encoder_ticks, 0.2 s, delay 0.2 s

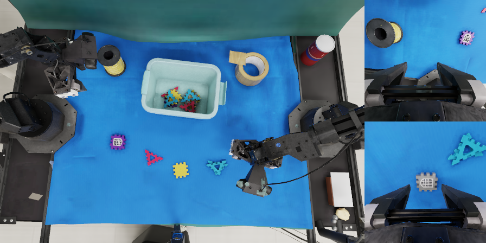R joints 21 -1 43 2 49 -55, -100 -216 49, -1 -1 -100, 26 97 -1, 60. L joints 35 -37 45 -5 71 28, 103 297 184, 3 -20 -98, -99 -15 0, 60. Camera -158 20 819, 21 -2 -98, 1 -100 2
2291,2040,2535,2067,2601,1424,60,2451,1632,2562,1988,2853,2362,60

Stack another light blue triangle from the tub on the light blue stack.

2102,2004,2355,2147,2769,1222,61,2451,1632,2562,1988,2853,2362,61
